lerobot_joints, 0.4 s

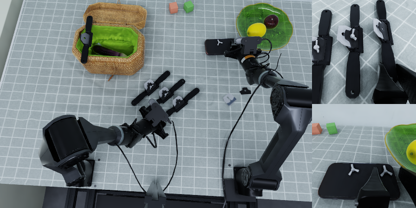R joints -4 126 -65 -19 -29 10, 548 -289 43, 88 10 -45, 12 -99 0, 42. L joints -58 101 -27 -21 -25 11, 214 11 14, 47 -51 -72, -74 -68 0, 24. Camera -4 32 878, 30 1 -95, 5 -100 0
{"right_j1.pos": -4.0, "right_j2.pos": 126.2, "right_j3.pos": -64.9, "right_j4.pos": -18.5, "right_j5.pos": -29.4, "right_j6.pos": 9.7, "right_grip.pos": 42, "left_j1.pos": -57.9, "left_j2.pos": 101.5, "left_j3.pos": -27.5, "left_j4.pos": -21.2, "left_j5.pos": -25.4, "left_j6.pos": 11.4, "left_grip.pos": 24}

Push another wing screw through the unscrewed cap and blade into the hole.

{"right_j1.pos": -5.3, "right_j2.pos": 130.6, "right_j3.pos": -66.8, "right_j4.pos": -21.8, "right_j5.pos": -32.3, "right_j6.pos": 10.8, "right_grip.pos": 32, "left_j1.pos": -57.9, "left_j2.pos": 101.5, "left_j3.pos": -27.5, "left_j4.pos": -21.5, "left_j5.pos": -24.8, "left_j6.pos": 11.7, "left_grip.pos": 0}
